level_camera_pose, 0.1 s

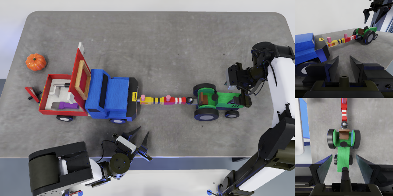R 307 698 330, -27 96 0, 4 1 100, 74. L -12 776 203, 52 26 81, 84 3 -55, 34. Camera 835, 1 91 41, 100 -1 0
R577674333473596500504501600074 L497694301552526581584503445034

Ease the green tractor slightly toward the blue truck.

R577680332472596500503501600074 L497694301552526581584503445033
